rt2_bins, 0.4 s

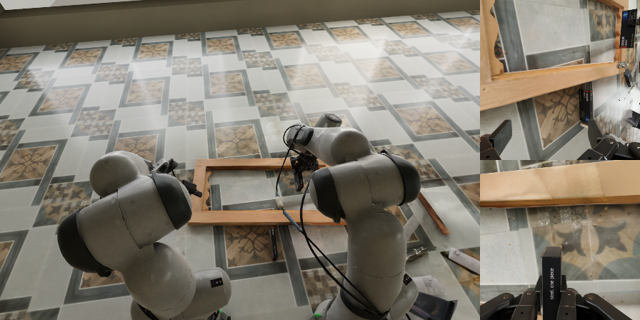R 592 -156 128, 1 21 -98, 4 -98 -21, 22. L 386 295 200, -1 -71 -70, 0 -70 71, 89. Camera -127 70 1091, 63 4 -77, 4 -100 -2

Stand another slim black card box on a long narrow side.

0 146 84 95 101 128 129 194 128 128 129 127 129 128 0
